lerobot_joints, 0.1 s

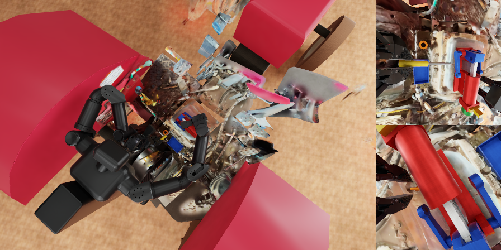R joints -75 -35 73 -67 29 -26 83, 573 -216 136, 15 -9 -98, 55 83 1, 29. L joints 79 162 59 -148 140 -46 72, 273 -70 193, 40 -28 -87, -12 -96 26, 16. Camera 324 -289 1586, 12 10 -99, 66 -76 0
{"right_j1.pos": -75.3, "right_j2.pos": -34.5, "right_j3.pos": 73.5, "right_j4.pos": -66.6, "right_j5.pos": 28.8, "right_j6.pos": -25.7, "right_j7.pos": 82.8, "right_grip.pos": 28, "left_j1.pos": 79.0, "left_j2.pos": 161.9, "left_j3.pos": 59.4, "left_j4.pos": -148.2, "left_j5.pos": 140.2, "left_j6.pos": -46.4, "left_j7.pos": 72.3, "left_grip.pos": 16}

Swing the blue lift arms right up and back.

{"right_j1.pos": -76.3, "right_j2.pos": -35.9, "right_j3.pos": 72.3, "right_j4.pos": -69.8, "right_j5.pos": 27.3, "right_j6.pos": -24.5, "right_j7.pos": 85.3, "right_grip.pos": 29, "left_j1.pos": 78.7, "left_j2.pos": 163.2, "left_j3.pos": 58.5, "left_j4.pos": -149.7, "left_j5.pos": 140.7, "left_j6.pos": -47.3, "left_j7.pos": 72.0, "left_grip.pos": 0}
